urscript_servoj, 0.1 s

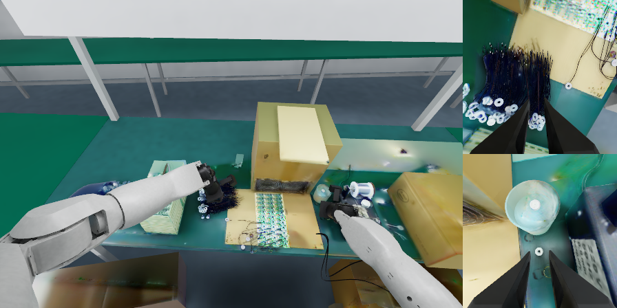R joints -9 -33 25 76 -60 -32 -26, 620 -356 31, 59 -8 -81, -19 -98 -5, 31. L joints 56 33 -88 -66 27 37 38, 642 119 72, 9 -25 -96, -94 -33 -1, 24. Torso joints -135. Base. Camera 157 59 871, 69 0 -73, 1 -100 0
servoj([-0.1551, -0.5812, 0.4372, 1.3331, -1.0428, -0.5625, -0.4561]) # right
rq_move(166) # right
servoj([0.9807, 0.5702, -1.5384, -1.1479, 0.4768, 0.6540, 0.6594]) # left
rq_move(187) # left
set_torso([-0.135])
set_base([0.000, 0.000, 0.0000])

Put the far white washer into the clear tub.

servoj([-0.1710, -0.5697, 0.4492, 1.2986, -1.0328, -0.5488, -0.4386]) # right
rq_move(163) # right
set_base([0.000, 0.000, 0.0006])
